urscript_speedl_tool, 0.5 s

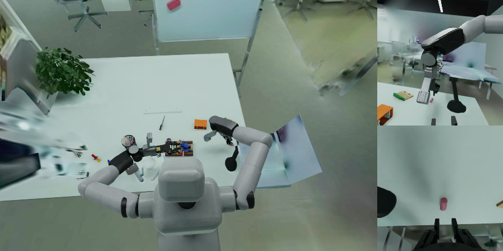R 293 1289 648, 50 87 0, 1 -1 100, 21. L -63 1162 551, 98 2 19, 19 -15 -97, 28. Camera 1345, 0 86 52, 100 0 0

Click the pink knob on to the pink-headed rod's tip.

speedl(in_tool([0.000, -0.001, 0.001, 0.00, 0.00, 0.00]), a=5) # right
rq_move(184) # right
speedl(in_tool([0.000, 0.000, 0.000, 0.00, 0.00, 0.00]), a=5) # left
rq_move(159) # left
